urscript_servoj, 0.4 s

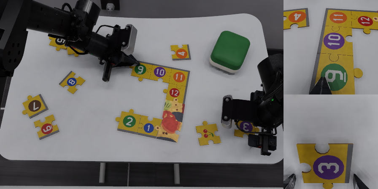R joints 7 99 34 -24 1 -73, 221 -285 13, -1 0 -100, 98 -20 -1, 66. L joints -18 146 91 -17 55 72, 409 16 11, -11 -84 -53, -99 14 -2, 0. Camera -12 10 711, 42 -2 -91, 0 -100 2
servoj([0.1174, 1.7350, 0.6005, -0.4121, 0.0171, -1.2730]) # right
rq_move(64) # right
servoj([-0.3120, 2.5442, 1.5953, -0.2959, 0.9664, 1.2525]) # left
rq_move(255) # left

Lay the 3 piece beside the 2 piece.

servoj([0.1169, 1.7474, 0.5981, -0.3933, 0.0164, -1.2710]) # right
rq_move(68) # right
servoj([-0.3130, 2.5499, 1.5889, -0.2974, 0.9176, 1.2460]) # left
